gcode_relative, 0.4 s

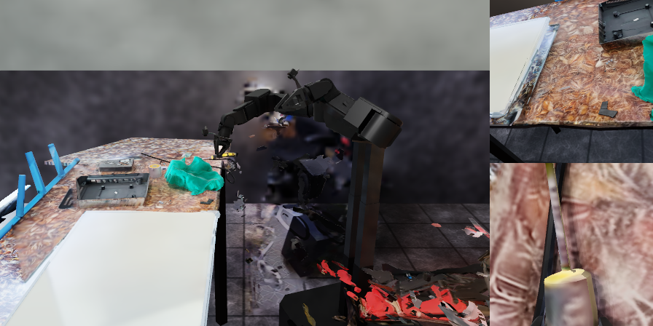R 608 -312 -7, 34 14 -93, -6 -98 -17, 26. L 531 212 331, 93 -2 -36, -14 -94 -31, 99. Base. Camera 1203 1673 709, -32 -88 -34, -94 34 0

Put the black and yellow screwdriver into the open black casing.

T1 G91 G1 X-2.9 Y1.5 Z1.1 A0.2 B0.9 C0.0 S0.0
T2 G91 G1 X0.0 Y0.0 Z0.0 A0.0 B0.0 C0.1 S99.2
